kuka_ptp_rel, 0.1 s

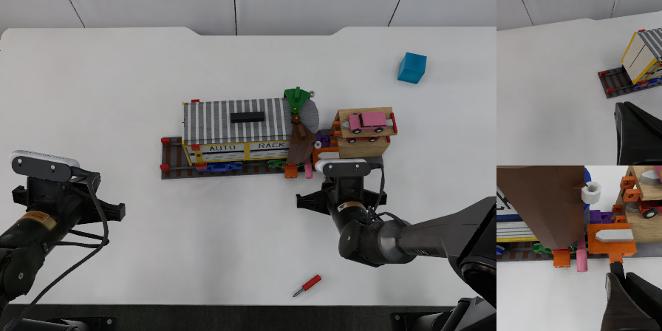R joints 47 103 -23 62 -37 -21, 285 -164 83, 70 3 -72, 3 -100 -1, 13. L joints -9 46 -21 -8 18 9, 244 258 233, 75 -15 -65, -20 -98 1, 0. Camera 11 5 845, 38 0 -92, -2 -100 -1

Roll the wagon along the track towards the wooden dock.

R: PTP_REL {A1 -0.24, A2 0.60, A3 -0.44, A4 -0.43, A5 -0.19, A6 0.50}
R: GRIP(0.0)
L: PTP_REL {A1 0.53, A2 0.00, A3 0.02, A4 -2.10, A5 0.01, A6 2.51}
